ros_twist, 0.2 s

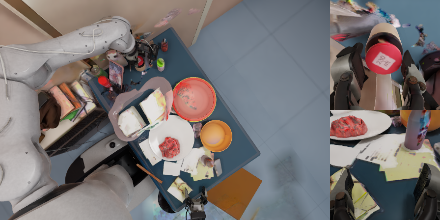R 294 -248 47, 53 85 -6, 85 -53 0, 93. L 439 465 119, 10 -12 -99, -73 -69 1, 51. Camera 371 137 951, 4 5 -100, 81 -58 0

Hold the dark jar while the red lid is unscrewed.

right_twist: {linear: {x: 0.000, y: 0.000, z: 0.000}, angular: {x: 0.00, y: 0.00, z: 0.00}}
right_gripper: {position: 0.092}
left_twist: {linear: {x: -0.006, y: -0.144, z: 0.246}, angular: {x: 0.01, y: 0.01, z: -0.15}}
left_gripper: {position: 0.010}
